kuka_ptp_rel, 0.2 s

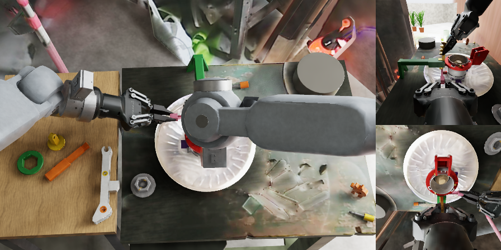R joints 23 81 -81 91 -36 3 -63, 552 64 98, 51 7 -86, -12 99 1, 8. L joints -6 -43 87 -60 -71 -24 51, 550 134 45, 14 -87 -47, -99 -15 -2, 12. Camera 92 60 959, 43 4 -90, 8 -100 0

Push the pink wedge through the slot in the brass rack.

R: GRIP(0.0)
L: PTP_REL {A1 -0.14, A2 -0.35, A3 -0.01, A4 -0.37, A5 0.14, A6 0.43, A7 -0.67}
L: GRIP(0.0)
